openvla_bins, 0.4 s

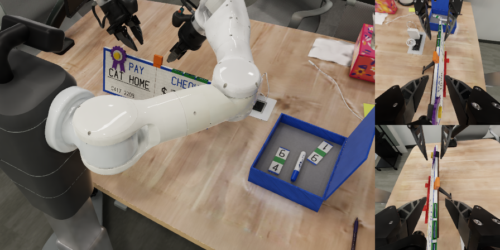R -39 -213 1198, -55 42 72, 44 -59 68, 42. L -164 -259 1228, 47 76 45, -38 64 -67, 37. Camera 1009, 0 -67 -74

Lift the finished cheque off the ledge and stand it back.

128 128 128 128 128 128 131 131 129 132 117 141 132 119
